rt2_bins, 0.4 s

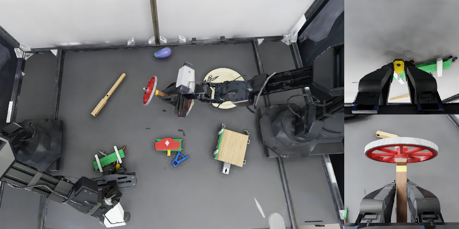R 130 -11 126, 23 85 -48, 97 -26 0, 14. L -101 163 24, 50 3 -87, -7 100 -1, 15. Camera -162 -30 810, 31 -1 -95, -6 -100 -1

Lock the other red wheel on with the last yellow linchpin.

0 128 128 128 128 128 128 255 149 120 167 110 156 147 255
